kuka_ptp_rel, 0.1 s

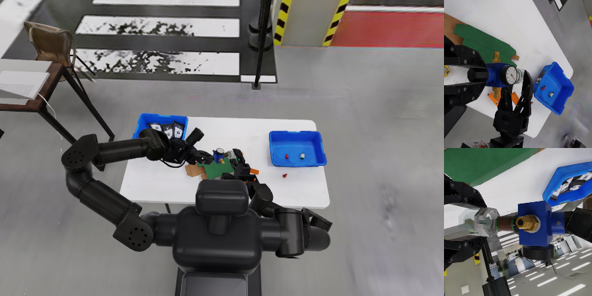R joints -13 -41 58 -133 36 54 2, 467 -53 205, 90 32 -29, 38 -29 88, 44. L joints -124 60 -127 -129 110 30 8, 394 63 277, 28 -58 -76, -80 -59 16, 25. Camera -150 -28 1323, 50 3 -86, 5 -100 -1

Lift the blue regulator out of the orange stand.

R: PTP_REL {A1 0.03, A2 -0.67, A3 -0.52, A4 -0.63, A5 -0.10, A6 0.70, A7 0.67}
R: GRIP(0.0)
L: GRIP(0.0)
